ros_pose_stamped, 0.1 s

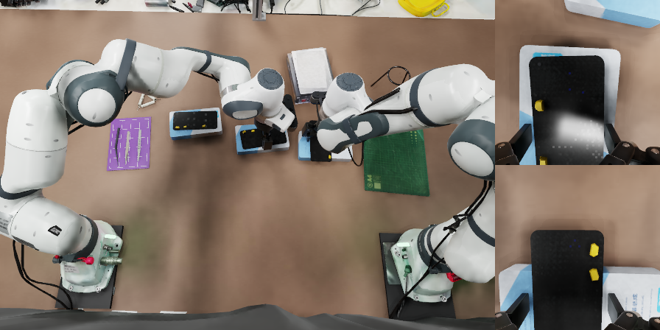R 382 -225 29, -1 1 -100, 0 -100 -1, 88. L 388 -18 30, 0 1 -100, -98 -18 0, 82. Camera -150 25 1118, 36 1 -93, 3 -100 0
right_pose: {position: {x: 0.3817, y: -0.2249, z: 0.0285}, orientation: {x: -1.000, y: 0.001, z: 0.004, w: 0.006}}
right_gripper: {position: 0.0877}
left_pose: {position: {x: 0.3877, y: -0.0183, z: 0.0301}, orientation: {x: -0.769, y: 0.639, z: 0.000, w: 0.003}}
left_gripper: {position: 0.0820}

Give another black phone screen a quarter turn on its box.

right_pose: {position: {x: 0.3804, y: -0.2264, z: 0.0314}, orientation: {x: -1.000, y: -0.006, z: -0.002, w: 0.003}}
left_pose: {position: {x: 0.3874, y: -0.0171, z: 0.0291}, orientation: {x: -0.769, y: 0.639, z: 0.004, w: 0.003}}
left_gripper: {position: 0.0664}
